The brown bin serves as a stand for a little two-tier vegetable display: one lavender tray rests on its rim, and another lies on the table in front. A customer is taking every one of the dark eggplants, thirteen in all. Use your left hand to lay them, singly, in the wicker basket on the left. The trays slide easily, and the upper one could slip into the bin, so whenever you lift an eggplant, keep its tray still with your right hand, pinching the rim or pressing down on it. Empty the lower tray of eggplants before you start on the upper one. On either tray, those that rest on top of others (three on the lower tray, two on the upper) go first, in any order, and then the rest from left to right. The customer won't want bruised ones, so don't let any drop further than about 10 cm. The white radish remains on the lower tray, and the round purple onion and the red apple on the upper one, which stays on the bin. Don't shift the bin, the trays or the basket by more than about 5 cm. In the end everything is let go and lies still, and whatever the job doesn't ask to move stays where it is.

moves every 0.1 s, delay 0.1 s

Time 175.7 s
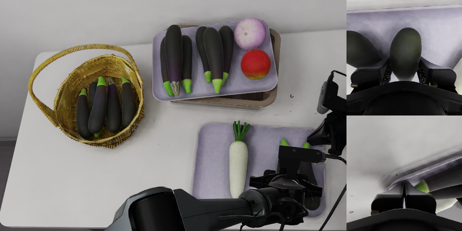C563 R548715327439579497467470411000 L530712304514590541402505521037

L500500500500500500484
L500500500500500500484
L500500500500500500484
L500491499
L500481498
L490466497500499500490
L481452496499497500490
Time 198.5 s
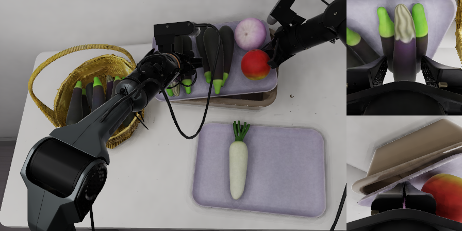C563 R524692378440576524447484416000 L471682371501580560400501501056

R501502499
R501502499 L500500500500500500465
R501502500 L500500500500500500465
L500500500500500500479
L500500500500500500484
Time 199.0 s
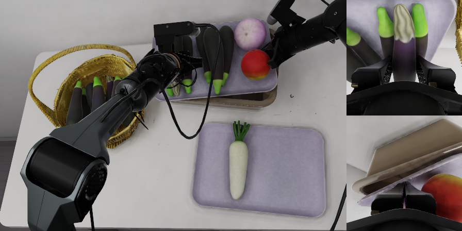C563 R524692378440576524447484416000 L471682371501580560400501501037

L500500500500500500485
L500500500500500500485
L500491500
L500482499
L497472488500500501490
L495464477500501502490
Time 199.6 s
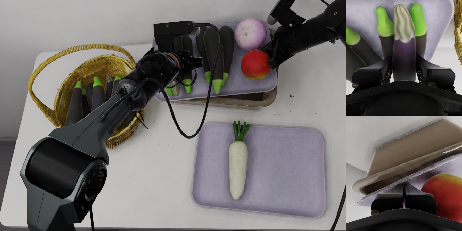C563 R524692378440576524447484416000 L470679370501580560400500501037

L487469456499503504490
L481481439497504506490
L470497427495504508490
L463505425495503509490
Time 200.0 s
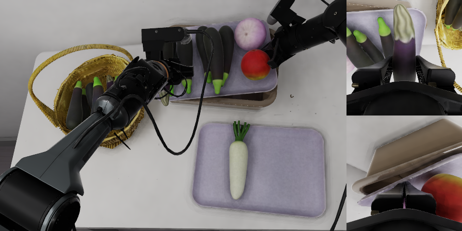C563 R524692378440576524447484416000 L464670353499581559400496505037

L453511438496501509490
L447514452497499508490
L438517477498495507490
L430518497499492506490
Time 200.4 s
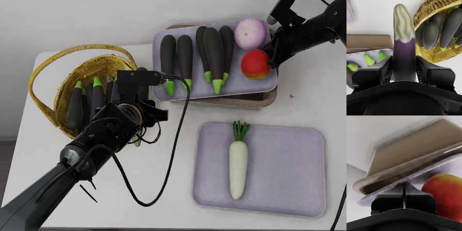C563 R524692378440576524447484416000 L446675335491583554401487504037

L428518519501492505490
L429519531501492505490
L438521537501493504490
L445521539501494503490
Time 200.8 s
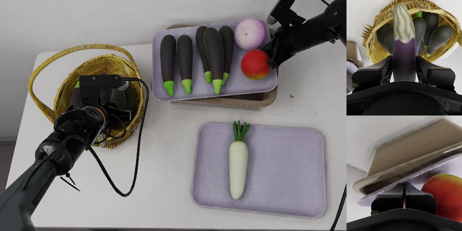C563 R524692378440576524447484416000 L423682342481583552402482493037

L457519537502495502490
L464520533503496502490
L475521525502497501490
L483522520502497500490
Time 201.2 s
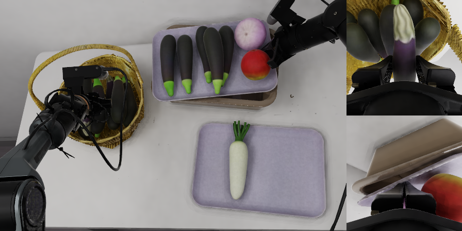C563 R524692378440576524447484416000 L411690353476582552403480488037

L491518513
L496513509
L498505506
L498502504
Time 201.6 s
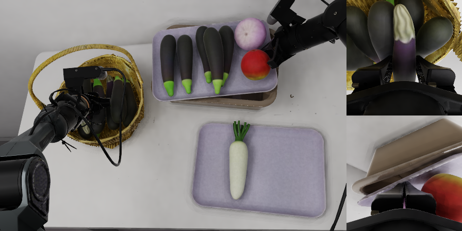C563 R524692378440576524447484416000 L409695356476581553403480486037

L498500503
L498500502
L498500502
L498501502
L498500502
L499500502
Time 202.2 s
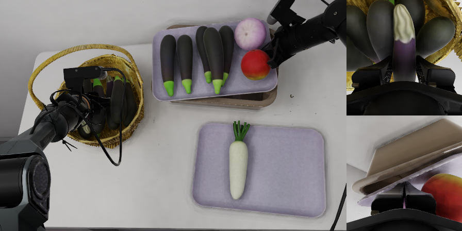C563 R524692378440576524447484416000 L409696356476582553403480486037

hold
hold
hold
hold
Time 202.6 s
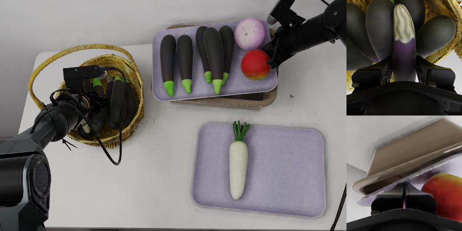C563 R524692378440576524447484416000 L409695356476581553403480486037

L500499500500501500516
L500499500500501500516
L499495499500501500511
L499492497
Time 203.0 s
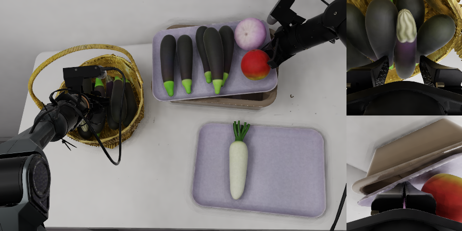C563 R524692378440576524447484416000 L409695356476581553403480487051

L503483493
L506473489
L519469484500502500500
L531470481500503499500
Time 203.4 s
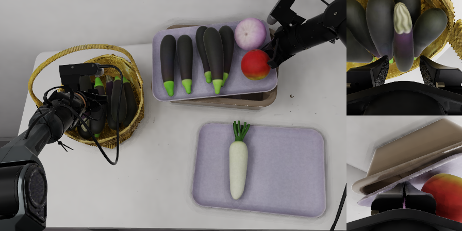C563 R524692378440576524447484416000 L409688355476580555403481486051

L552474486499504497500
L564477491499504495500
L574479499498503494500
L578479506499501493500
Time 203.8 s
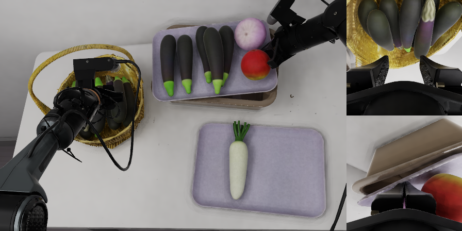C563 R524692378440576524447484416000 L428679352482581556402484492051

L580480511500500493500
L580485513499500493500
L578490515499500494500
L577491516499500495500
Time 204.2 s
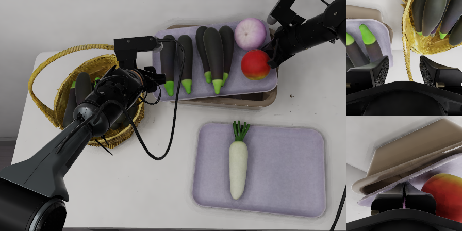C563 R524692378440576524447484416000 L456672358490581558401492494051

L572493516499499495500
L567494516499499496500
L558496514499499496500
L551498512500499497500
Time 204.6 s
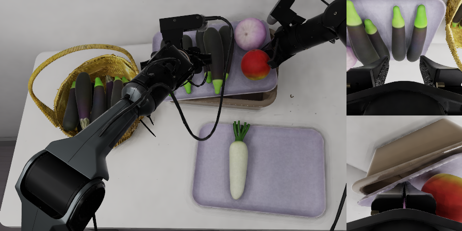C563 R524692378440576524447484416000 L479669365494580559400497494051

L542500509500500497500
L537501508
L528501505
L522502502499500499500
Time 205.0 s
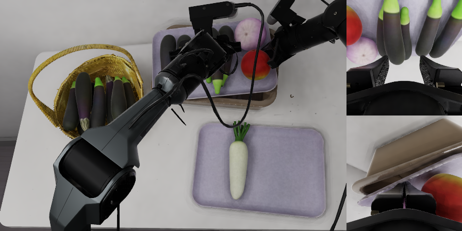C563 R524692378440576524447484416000 L492669370497579561400500494051

L513502498
L506502496
L503502495
L502502495
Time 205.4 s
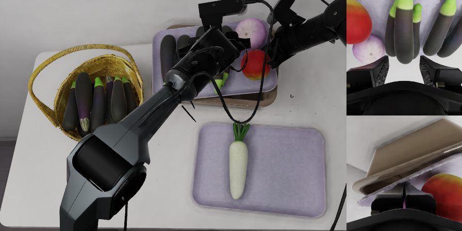C563 R524692378440576524447484416000 L495669371497579561400501494051

L502502495
L502502495
L502501495
L502501497
L501501498
hold
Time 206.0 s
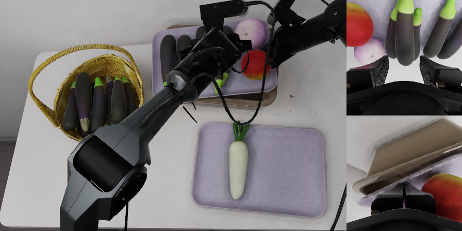C563 R524692378440576524447484416000 L495669369497580560400501494051

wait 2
L500509500
L500518500
L501526501
L502529502
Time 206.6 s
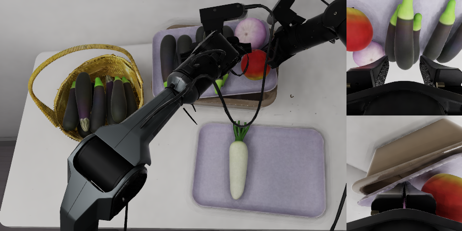C563 R524692378440576524447484416000 L495674369497581559400501493051

L502526503
L502523503
L501513503
L501506503
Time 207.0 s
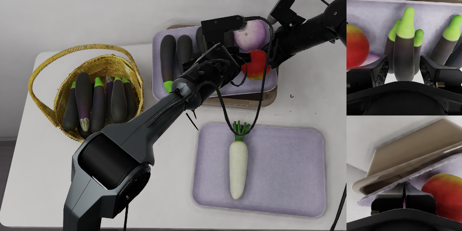C563 R524692378440576524447484416000 L495681369496581559400501493051

L501502503
L501501503
L501501502
L501501502
L501501502
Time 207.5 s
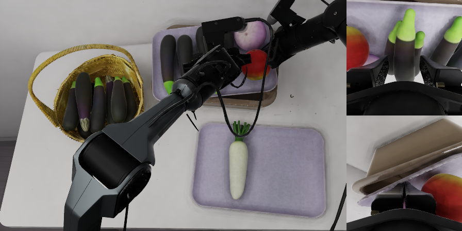C563 R524692378440576524447484416000 L495681369497580560400501493051

L500502501
hold
hold
hold
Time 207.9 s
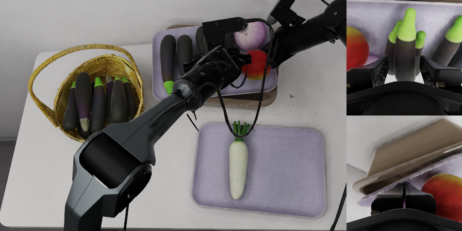C563 R524692378440576524447484416000 L496682369497580560400501494051

hold
L500500500500499500469
L500500500500499500469
L500500500500500500482
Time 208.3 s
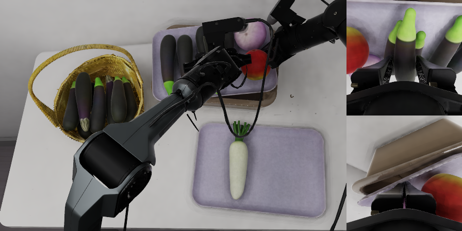C563 R524692378440576524447484416000 L495682369497580560400501494034

L500499500499500500487
L500499500499500500487
L500499500500500500487
L500491499
L500483498
L494472491499500500490
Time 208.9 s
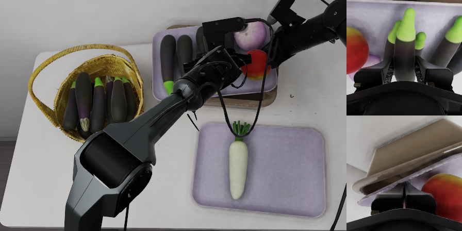C563 R524692378440576524447484416000 L495681369496580560400500493033

L489464484
L474465469497500499490
L461472456495500498490
L448486446494500498490
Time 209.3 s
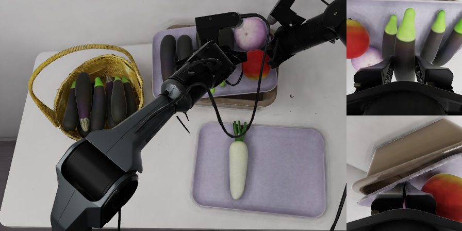C563 R524692378440576524447484416000 L489671361497582557400500495033

L439495443494499498490
L434503447495499498490
L432507450496499497490
L431511463498499497490
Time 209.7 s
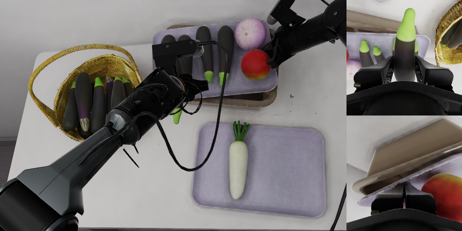C563 R524692378440576524447484416000 L467671342497586550400500493033

L431514473500498498490
L432518497502498499490
L432521515504499500490
L439522532506500500490
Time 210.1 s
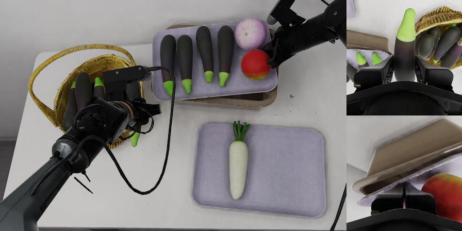C563 R524692378440576524447484416000 L442677338496587549401501490033

L445525540506501501490
L456527541505501501490
L463525541505501502490
L474521535506500501490
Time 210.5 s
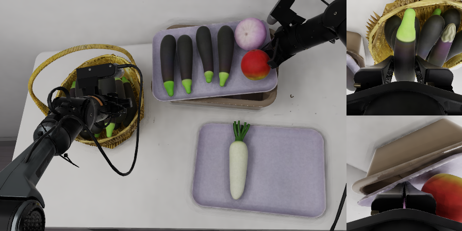C563 R524692378440576524447484416000 L427688350496586551400500492033

L481520530505499501490
L489517520504499500490
L495514513503499500490
L498508507
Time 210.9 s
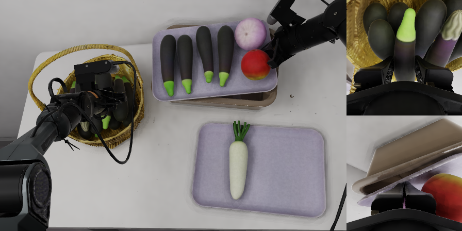C563 R524692378440576524447484416000 L423694357495584554400500492033

L499504504
L499502502
L499501502
L499501501
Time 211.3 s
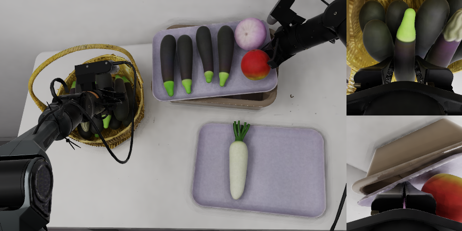C563 R524692378440576524447484416000 L423695358495584555400500491033

L499501501
hold
hold
hold
hold
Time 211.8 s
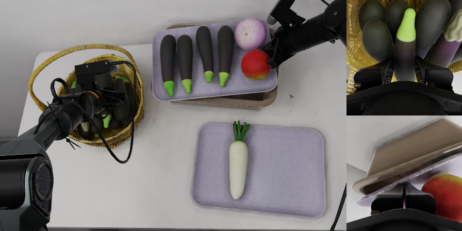C563 R524692378440576524447484416000 L423695358495583555400501490033

L500500500500500500520
L500499500500500500519
L500495498500500500513
L502491495
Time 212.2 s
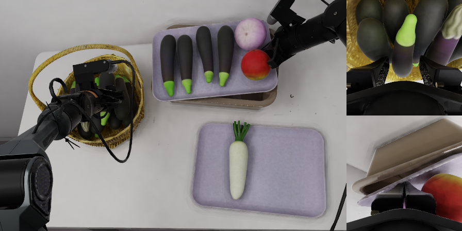C563 R524692378440576524447484416000 L422695359495583556401501490051

L505480489500501500500
L507469484501502500500
L518464484502503501500
L527463485503503501500
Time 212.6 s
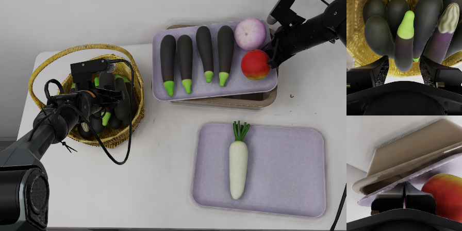C563 R524692378440576524447484416000 L424687355496582557400501491051

L544469493501503499500
L555475501
L560481510500502499500
L560483517
